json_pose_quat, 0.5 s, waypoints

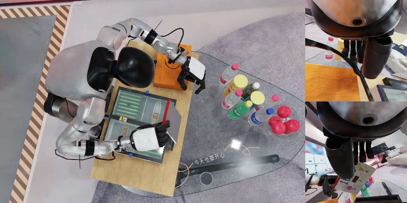R 260 -102 384, 50 68 -54, 70 5 71, 8, tips 6 103 211, -9 154 198, -14 78 131, -32 79 122, -51 87 115. L 355 106 258, -14 -73 -67, -97 22 -4, 41, tips -55 -89 194, -71 -179 185, -50 -79 119, -66 -79 108, -83 -83 96. Camera 234 -315 1457, -4 27 -96, 99 16 0
{"right": {"position": [0.260, -0.102, 0.384], "rotation": [0.016, 0.492, 0.725, 0.481], "gripper": 0.008, "thumb": [0.006, 0.103, 0.211], "index": [-0.009, 0.154, 0.198], "middle": [-0.014, 0.078, 0.131], "ring": [-0.032, 0.079, 0.122], "little": [-0.051, 0.087, 0.115]}, "left": {"position": [0.355, 0.106, 0.258], "rotation": [0.305, 0.565, -0.719, 0.266], "gripper": 0.041, "thumb": [-0.055, -0.089, 0.194], "index": [-0.071, -0.179, 0.185], "middle": [-0.050, -0.079, 0.119], "ring": [-0.066, -0.079, 0.108], "little": [-0.083, -0.083, 0.096]}}

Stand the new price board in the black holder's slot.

{"right": {"position": [0.290, -0.147, 0.365], "rotation": [-0.223, 0.630, 0.557, 0.494], "gripper": 0.000, "thumb": [0.006, 0.102, 0.211]}, "left": {"position": [0.354, 0.106, 0.259], "rotation": [0.298, 0.562, -0.725, 0.265], "gripper": 0.049, "index": [-0.071, -0.178, 0.185]}}
